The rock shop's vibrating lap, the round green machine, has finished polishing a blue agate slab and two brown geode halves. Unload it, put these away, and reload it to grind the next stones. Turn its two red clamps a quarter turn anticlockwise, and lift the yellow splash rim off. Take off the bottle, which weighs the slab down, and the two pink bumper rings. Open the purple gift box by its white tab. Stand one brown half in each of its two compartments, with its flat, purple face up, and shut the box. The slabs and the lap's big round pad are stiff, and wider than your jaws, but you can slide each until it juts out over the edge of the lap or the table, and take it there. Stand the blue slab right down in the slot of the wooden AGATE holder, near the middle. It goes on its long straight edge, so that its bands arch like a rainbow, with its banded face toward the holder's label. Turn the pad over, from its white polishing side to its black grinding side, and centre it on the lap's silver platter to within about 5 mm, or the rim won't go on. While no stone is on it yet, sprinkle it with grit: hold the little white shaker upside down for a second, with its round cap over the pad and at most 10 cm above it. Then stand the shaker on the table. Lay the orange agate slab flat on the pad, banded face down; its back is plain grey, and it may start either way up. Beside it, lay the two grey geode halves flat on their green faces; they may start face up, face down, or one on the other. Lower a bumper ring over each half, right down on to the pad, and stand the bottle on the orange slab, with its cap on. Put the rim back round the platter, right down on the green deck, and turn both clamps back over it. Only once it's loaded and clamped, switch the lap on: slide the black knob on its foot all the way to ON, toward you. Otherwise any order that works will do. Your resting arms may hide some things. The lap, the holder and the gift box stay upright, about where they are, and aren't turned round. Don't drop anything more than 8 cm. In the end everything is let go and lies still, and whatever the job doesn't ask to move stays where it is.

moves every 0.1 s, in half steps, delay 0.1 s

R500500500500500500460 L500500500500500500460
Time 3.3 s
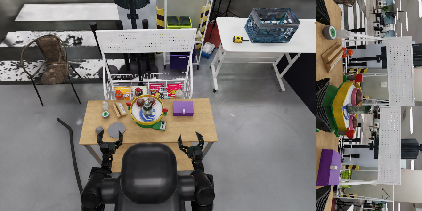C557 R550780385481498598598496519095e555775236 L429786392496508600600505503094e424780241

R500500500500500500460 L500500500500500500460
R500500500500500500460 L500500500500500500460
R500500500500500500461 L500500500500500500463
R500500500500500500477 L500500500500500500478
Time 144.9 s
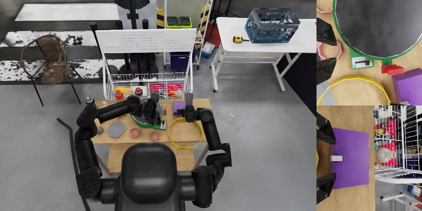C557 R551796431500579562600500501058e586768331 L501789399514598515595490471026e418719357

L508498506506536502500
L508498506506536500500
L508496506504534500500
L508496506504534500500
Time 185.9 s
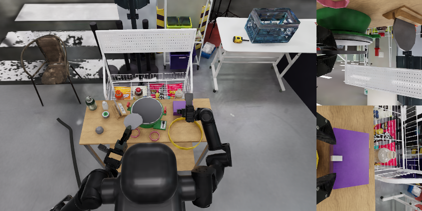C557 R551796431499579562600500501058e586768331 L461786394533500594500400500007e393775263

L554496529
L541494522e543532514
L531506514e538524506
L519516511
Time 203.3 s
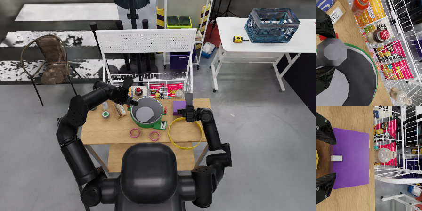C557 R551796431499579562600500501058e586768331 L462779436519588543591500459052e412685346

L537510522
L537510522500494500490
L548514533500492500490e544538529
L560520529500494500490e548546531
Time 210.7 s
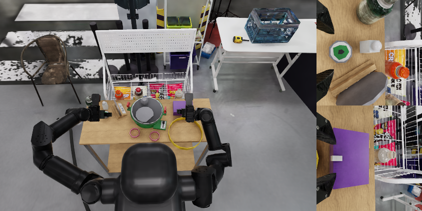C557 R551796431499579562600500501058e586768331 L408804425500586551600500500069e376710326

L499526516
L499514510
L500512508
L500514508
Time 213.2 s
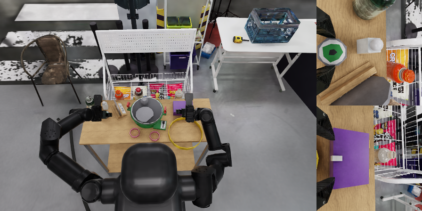C557 R549796431497578563600501503072e586768330 L408812430499587550600500500052e379713331

R475476485519480513500 L518422501501502488490
R477478487517482513500e545498454 L530426494499504478490
R479482487515486511500e544492460 L527438489499502480490
R477482487518484509500 L535440488499502476490
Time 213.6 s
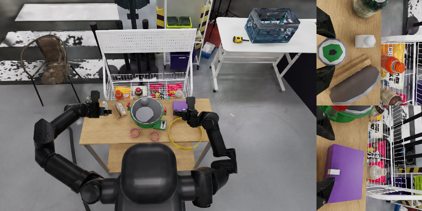C557 R544791429480568571598511517072e593770322 L411799428508587549600491499051e377709328

R465482484519478513500 L547442483498504468490
R481486489514486509500 L531458490499504478490
R479486487514486509500 L531460492501502478490
R469476486519480515500 L547452487500504470490
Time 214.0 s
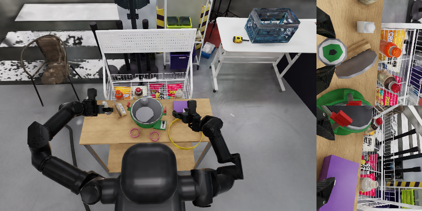C557 R538788427466557575594516531072e598770314 L419790425525585547596473497051e375707324

R481486487512486509500 L533462492499504478490
R481488487512486509500 L536464494499502478490
R469476486519480515500 L551460491498502470490
R481490487512486509500 L536470494499502478490
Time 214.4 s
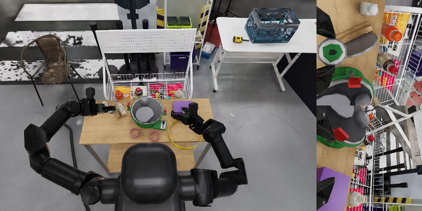C557 R532783425451544575587520544072e602770307 L428783423542579545589455495051e374707322

R481490487512486509500 L536476494497502478490
R471476486519482513500 L553468489496504470490
R479490487512488509500 L539476492499502480490
R477490487511486511500 L540478494499502480490
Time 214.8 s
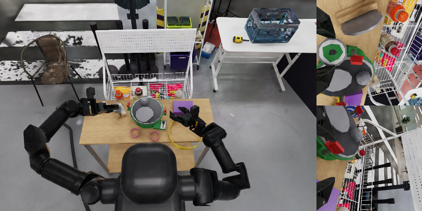C557 R527780423440532574580521556072e603770302 L437777421557571543579439495051e373708322

R469478486519480515500 L559472491498504470490
R482496491511486511500 L542480494497504478490
R482496491509486511500 L542480494497502478490
R475482489517482513500 L558470493498504470490
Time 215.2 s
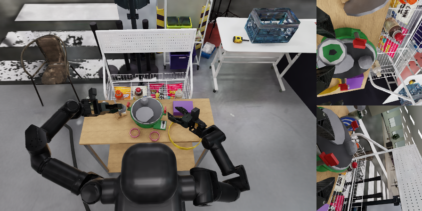C557 R522775420429518568571521568072e602772299 L447773419569560540568427494051e374710322

R480492493511488511500 L546482493499504478490
R480494493511488511500 L546482495499502478490
R473482488517482513500 L560472493498504470490
R480490493511486511500 L549482491497504478490
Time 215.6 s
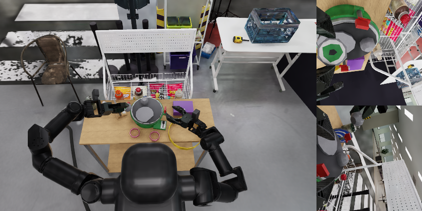C557 R517772418420504560560518578072e600774299 L457768418580546538552415494051e374712324

R480488495511486511500 L546482495497502478490
R472482490517482513500 L560474493498504470490
R480490495511488511500 L549484491497504478490
R480490495511488511500 L546484493497504478490
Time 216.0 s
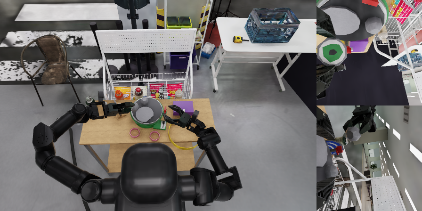C557 R512768416414491550549514586072e595778301 L468764417588532535536407495051e376715327

R473480488519482515500 L560472493498504470490
R478488495511486511500 L548484493497504480490
R482490497510488509500 L542484494497502480490
R480482493515486511500 L548476497499502474490
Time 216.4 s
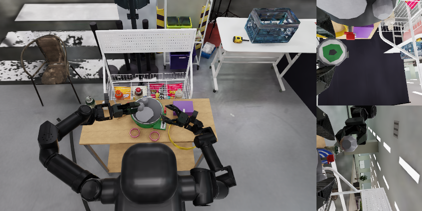C557 R507765413410479539538508592072e589780305 L478761416593517533520402496051e378717330

R478490495513486511500 L551482491497504478490
R490496499506494506500 L528490494499502488490
R492494500506496504500 L522488497501502490490
R490492495508492506500 L524488497499502488490
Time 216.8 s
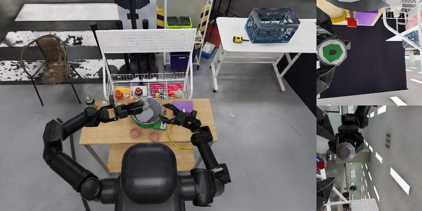C557 R504762412409471530530503595072e584782309 L485758415595505531507400497051e381720334

R488494497506492506500 L524488497499502488490
R492496502504496504500 L516490499499500490490
R492496500504496502500 L514490501500500492490
R492496498504496502500 L516490499500502492490
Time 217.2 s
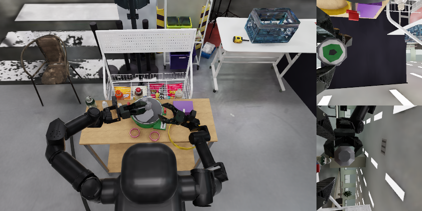C557 R502760411409466524526500597072e581783312 L489756414595498530499400497051e383722335

R494496498504496504500 L516490497500502492490
R494498498504494504500 L514492499498500492490
R494498500 L512492501498500494490
R498498502 L508494496
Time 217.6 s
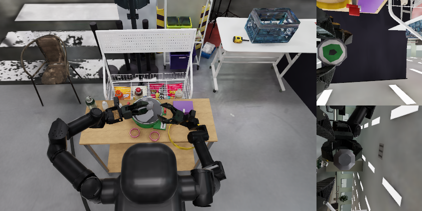C557 R500760410409464520522497597072e579783314 L492755414595494530494400498051e384723337

Re490504499 L502494500
Re490504499 L500494500
L500494500
L500494500
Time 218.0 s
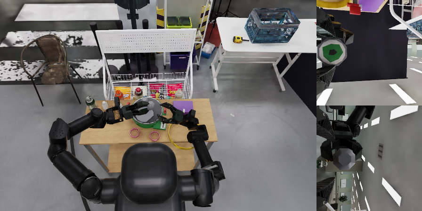C557 R500759410409464520522497597072e578783314 L493755414595493529494400498051e384724337

hold
hold
hold
R484494505502500500500
R467486508502498502500
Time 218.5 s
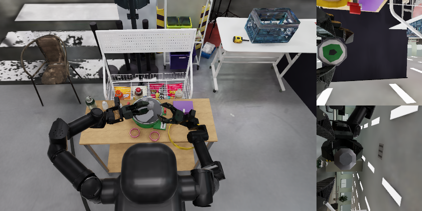C557 R500759411409464520522497597072e577783314 L493755414595493529493400498051e384724337

R463484510
R469490510
R473492509
R484494505
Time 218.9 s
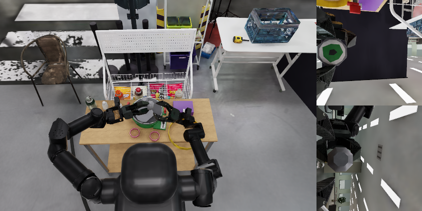C557 R493757412409463519521497598072e574784317 L493754414595493529493400498051e384723337

R488494505
R486494505
R484492503
R486494503
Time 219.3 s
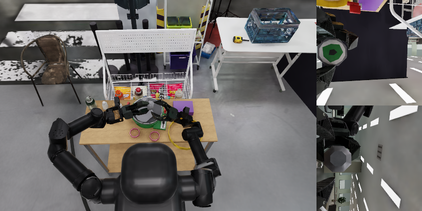C557 R490756413409463519521497598072e572784318 L493754414595493529493400498051e384723337

R486492503
R486492503
R490494503e505494510
R494496502e508494508
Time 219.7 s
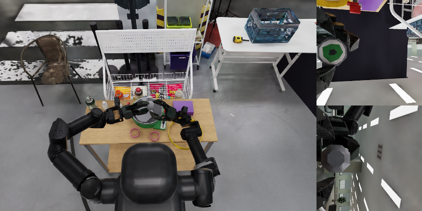C557 R488754413409462519521497598072e572783319 L493754414595493529493400498051e384723337

hold
R502504502
R502502504
R502502504
hold
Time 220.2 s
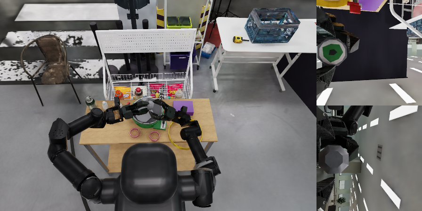C557 R487754413409463518521497598072e572783320 L493754414595493529493400498051e384723337

hold
R502500500500500500472
R502500500502500500472
R500500500502500500478
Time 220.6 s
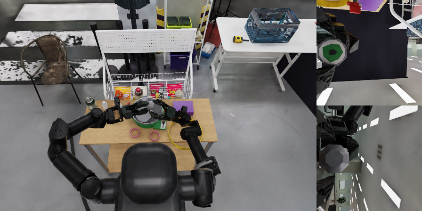C557 R487754413409463519521497598060e572783320 L493754414595493529493400498051e384723337

R498500500500500500491
R498500500500500500493
R498500500500500500493
R498500500500500500493
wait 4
R524514497498500496490 L502502498500500500532
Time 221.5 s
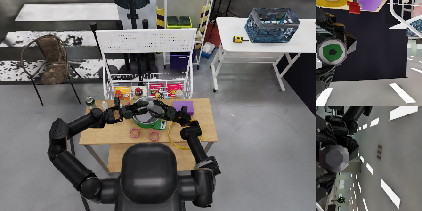C557 R487754413409462519521496598052e573782320 L493754414595493529493400498051e384723337

R548526497497500490490 L500502498500500500532
R546534509493502478504 L470506492502500504526
R523526517492504469500 L441512485502500506510
R506504508497502480490 L455510489
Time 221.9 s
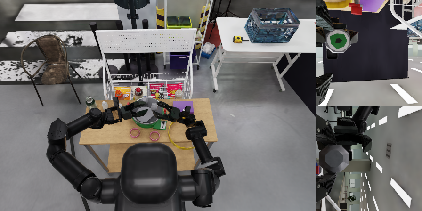C557 R494761415406475521522499597052e579780319 L489755412596494529495400497082e383723335

R502502508497500480490 L475526487501498518500
R499516516492500469504 L475540481504498534500
R505510522494502464500 L473542478506500538500
R501510522494502466490 L483542477506500538500
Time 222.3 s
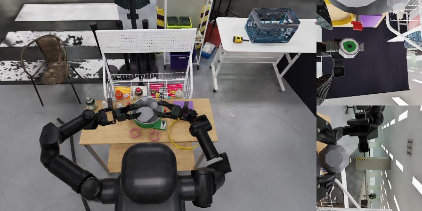C557 R494765418403495524524500597052e586775322 L482761409595510530512401496083e378720329

R501512520492502465490 L483542479506500538500
R501514520492502465504 L483540477504500538500
R501510520492500465500 L483540481504500538500
R499512520492500463490 L483540479506500538500
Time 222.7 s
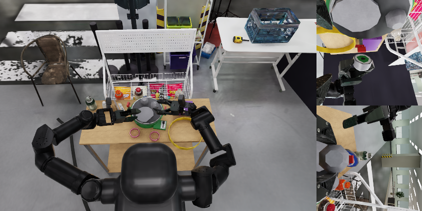C557 R495770423406523525526501597052e590766330 L478770405588536531540409492083e374716325

R501510522492502463490 L483542479506500538500
R501510522492502465504 L485540479506500536500
R499512524492500465500 L485540479506500536500
R499516524490500465490 L483542479504500538500
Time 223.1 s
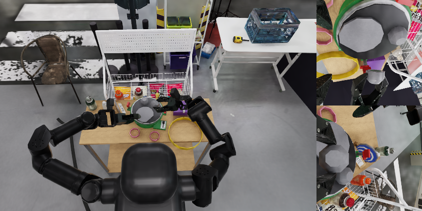C557 R495775428416549524528501596052e588756340 L475779402574558533564424489083e373713322

R501516524490502465490 L483542477504500538500
R501516524490502465504 L485540479506500538500
R501516524490502465500 L485542477506500538500
R501516524490502465490 L485542477504500538500
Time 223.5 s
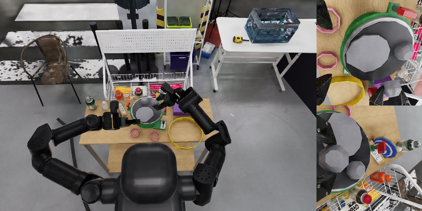C557 R495780433432571520530501595052e579745351 L470788398554576536583446487083e374711324

R503520524490504465490 L485542477504500538500
R505522526490504463504 L485540479506502538500
R505530520492502471500 L487538479504502532500
R505532514495502482490 L489532481503500526500
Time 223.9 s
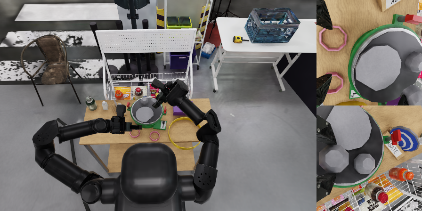C557 R495785437452587516532500595052e567734358 L467796394531586539595472486083e378709329

R510534509495502488490 L489528485501500522500
R502520506496500492504 L495520488501500514500
R502514504 L494516492501500512500
R502514502500500500490 L493520488501500514500
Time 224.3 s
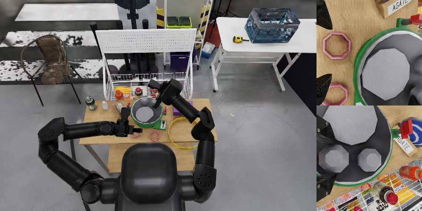C557 R496790439460591514532500595052e560731360 L465800393519589541598486486083e381708333

R502516500 L495518490501500514500
R502516500500500502504 L495518488499500512500
R502514500 L494516492499500510500
R504514500500500502490 L494518492499500510500
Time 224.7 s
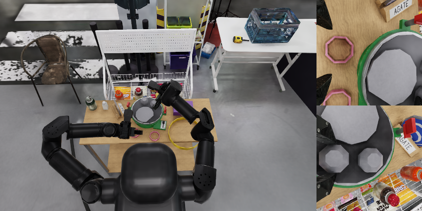C557 R496793439460591514532499595052e559733360 L464802391510590542599495486083e384708336

R502510500 L494514492501500510500
R502508500498500500504 L496508494
R504506498 L500506496
R504506498500502500490 L498504498
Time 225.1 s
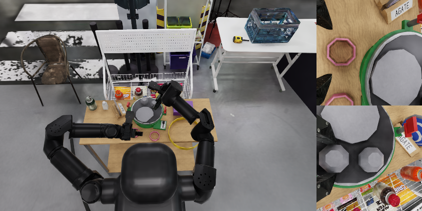C557 R496794439460590514532500595052e560733360 L463804390506590543599500486083e386708338

R504506498 L498504498
R504506498498500500504 L498504498
R504506498 L498504498
R504506498498500500490
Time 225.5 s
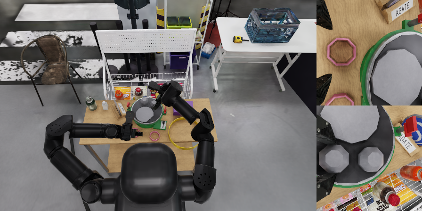C557 R496794440460590514532500595052e560734360 L463804390506590543599500486083e386708338

R504506498
R504506498500500500504
R504506498
R504506498498500500490
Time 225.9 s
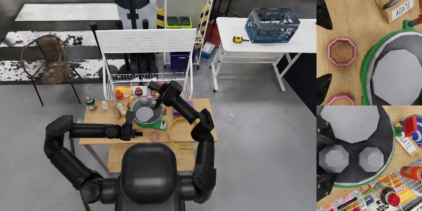C557 R496794440460590514532499595052e560733360 L463805390506590543599500486083e386708338

R504506498
R504506498498502498504
R504506498
R504506498500500500490
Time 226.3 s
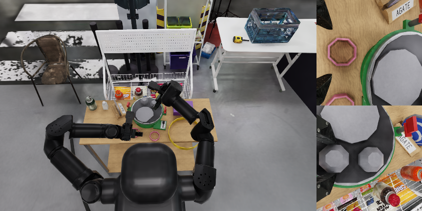C557 R496794440460590514532500595052e559733360 L463805390506590543599500486083e386708338

R504506498
R504506498498500500504
R504506498
R504506498498502500490
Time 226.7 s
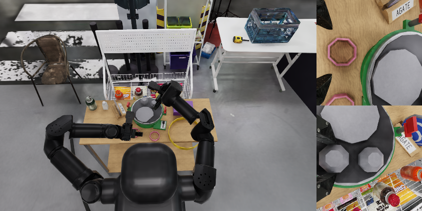C557 R496794440460590514532500595052e560733360 L463805390506590543599500486083e386708338

R504506498
R504506498500500500504
R504506498500500500533
R504506498500500500532
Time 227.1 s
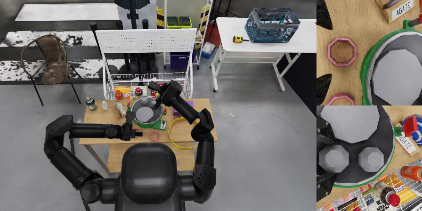C557 R496795439460590514532500595054e560733360 L463805390506590543599500486083e386708338

R514474495500500500526
R523442491500500500511
R516450497
R508466472502496500500
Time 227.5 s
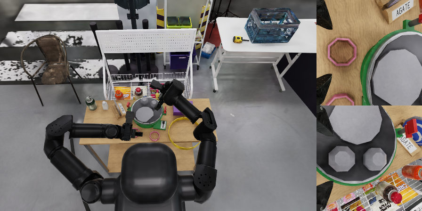C557 R499789438460591514533500594083e564732359 L463805390506590543599500486083e386708338

R509470444500494500500
R510464438502492502500
R502478434502492502500
R498494428500492500500
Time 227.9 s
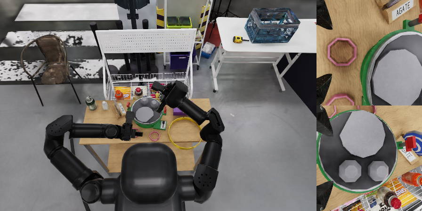C557 R502784428460591513531500595084e572731357 L463805390506590543599500486083e386708338

R494502424500490500500
R497498450502492500500
R499512452500492502500 L500508504
R499524442500492502500 L502518508
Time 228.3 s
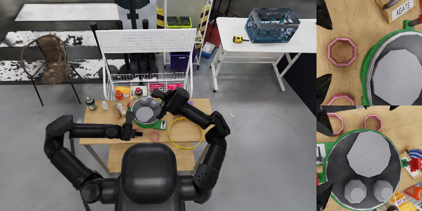C557 R502784416460591511526500597084e579734354 L463805390506590543599500486083e386709338

R500534432500492500500 L501524510
R497520452500494500500 L502516508
R497526456500494500500 L501518510
R501538454502494502500e525520479 L503522512498502498500
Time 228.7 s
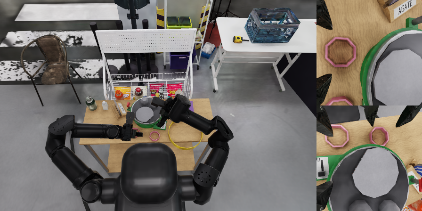C557 R502790405459591509522500598084e584740350 L463809391506590543599500486083e387710339

R499548444500492502500e529522476 L501526512
R502530462500494500500 L499518510
R498526464498494500500 L502514508
R500526470 L502514508
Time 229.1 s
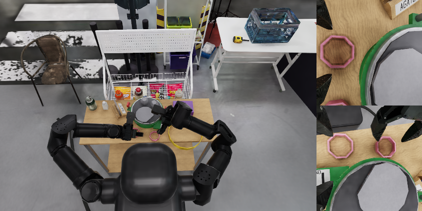C557 R502798396459591507518500598084e588744347 L463813393507591541599499485083e388712341

R498524472500496500500 L502512508
R499518476 L502510506
R499514482500496502500 L502508508
R499512484e512496493 L502508506
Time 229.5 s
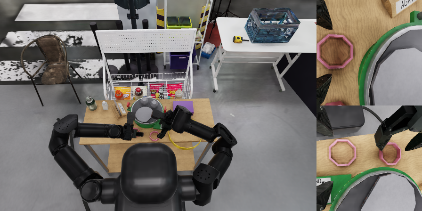C557 R502802391459591506516500599084e589747344 L464815394507591542599499485083e389713342

R501508488e510492497 L502506504
R500506492502498500500 L502504504
R499506490 L502504506
R499510486500496500500 L502506506
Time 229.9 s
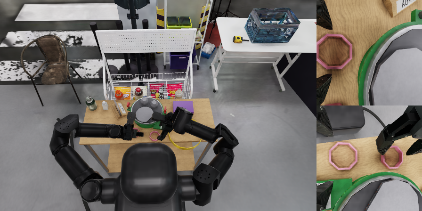C557 R502805389458591506515500599084e591747343 L464816395507591541599499485083e390713342

R499506490 L500504504
R498502494
hold
hold
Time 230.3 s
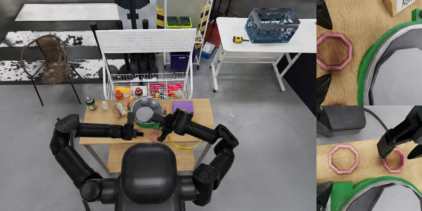C557 R502806388458591505514500599084e591747343 L464817395507591542599499485083e390714342

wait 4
L500500500500500500478
L500500500500500500478
L500500500500500500482
L500500500500500500493
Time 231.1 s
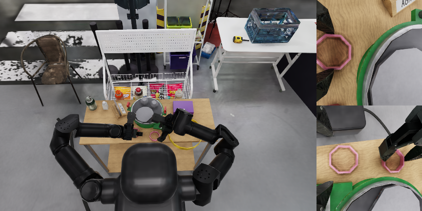C557 R502806388458591505513500599084e592747343 L464817395507591542599499485067e390713342

L500500500500500500494
L500500500500500500494
L500500500500500500494
L500474500500500502504
L500446500
L504424504
L502422502
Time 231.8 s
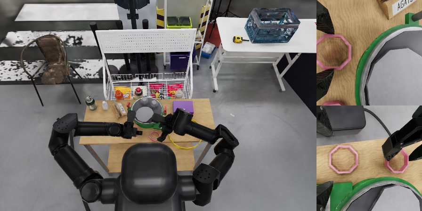C557 R502806388458591505513500599084e592747343 L463810395506591541599500485067e390710341

L504434502
L504434504
Re506484504 L502428504
Re506480504 L504420508
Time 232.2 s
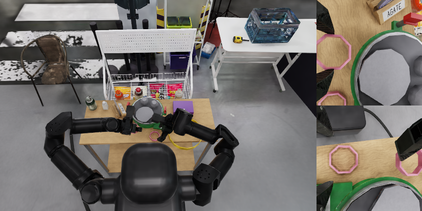C557 R502806387458591505513501599084e592747343 L464797395506591541599500485067e388704339

R506498508 L509434527504502500500
L515446549504504500500
L517452555
L516468565502504498500
